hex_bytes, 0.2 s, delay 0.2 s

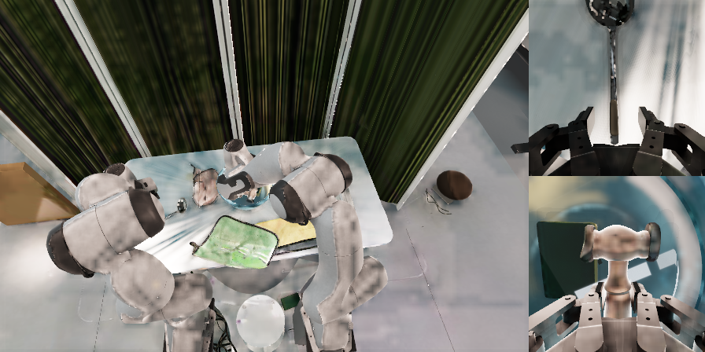R -110 1192 673, 0 100 -1, -28 -1 -96, 28. L -479 1146 537, 0 100 -1, 56 -1 -83, 50. Camera 1254, 0 85 53, 100 0 0

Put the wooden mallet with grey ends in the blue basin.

80380785A800800800F3180080080080080080069B
